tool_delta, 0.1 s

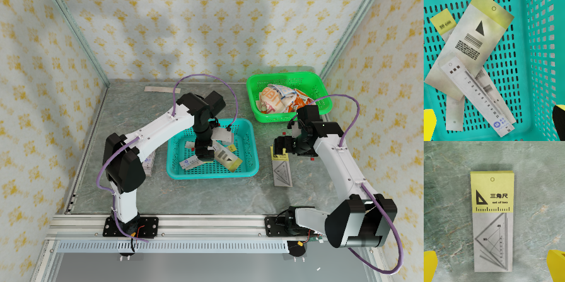R 306 718 368, 1 97 26, 100 0 -6, 92. L -2 703 376, 24 97 -5, -6 -4 -100, 92. Camera 855, 0 87 50, 100 0 0

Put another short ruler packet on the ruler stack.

R496500483500498500499 L490487488511501483501
